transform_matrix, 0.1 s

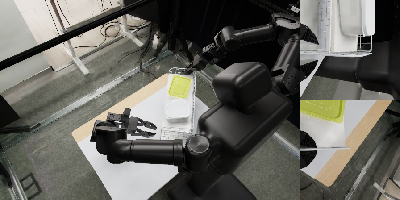R 448 -180 225, 43 40 -81, 68 -74 0, 4. L 278 193 168, -71 -66 -27, -68 73 0, 29. Camera -112 520 1208, 45 -34 -83, -62 -79 0
right matrix: 0.594 0.678 0.433 0.448 0.548 -0.736 0.399 -0.180 0.589 0.000 -0.808 0.225; gripper: 0.004
left matrix: -0.193 -0.681 -0.706 0.278 -0.185 0.732 -0.656 0.193 0.964 0.004 -0.267 0.168; gripper: 0.029

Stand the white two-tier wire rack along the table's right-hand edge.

right matrix: 0.600 0.678 0.425 0.447 0.550 -0.735 0.396 -0.180 0.581 -0.004 -0.814 0.223; gripper: 0.000
left matrix: -0.187 -0.686 -0.703 0.259 -0.180 0.728 -0.662 0.181 0.966 0.003 -0.260 0.162; gripper: 0.030
